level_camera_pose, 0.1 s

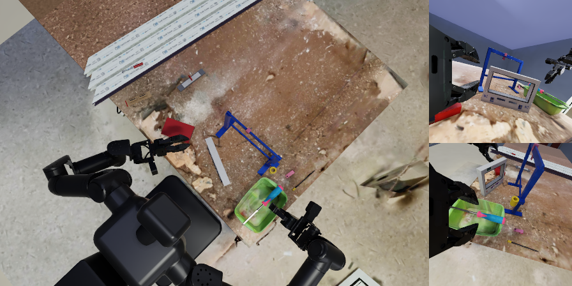R 285 1330 -50, -29 85 43, 77 48 -42, 58. L -121 1344 261, 97 10 24, -2 95 -32, 54. Camera 1492, 0 98 18, 100 0 0
R571832237471585543577548458058 L470836315597510524498595468054

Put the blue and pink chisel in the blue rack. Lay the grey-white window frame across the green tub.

R571835239471586542571549449057 L476835311600501498499598480054
